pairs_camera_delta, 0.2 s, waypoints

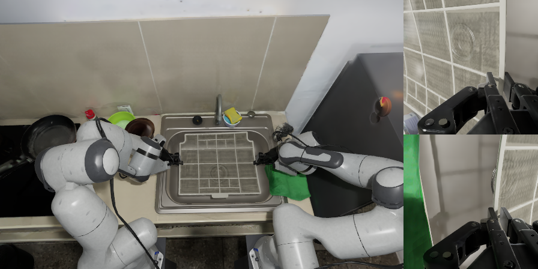R 284 148 1286, -60 39 70, -80 -31 -52, 12. L -113 149 1277, 63 36 69, -78 34 53, 16. Camera 1208, -1 -50 -87

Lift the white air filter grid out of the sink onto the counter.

R: position x=-3 y=+3 z=+8 rotation rx=+0.4 ry=-0.3 rz=-0.1 grip=-12 | L: position x=-1 y=-2 z=+3 rotation rx=+0.8 ry=-0.2 rz=+0.4 grip=-16
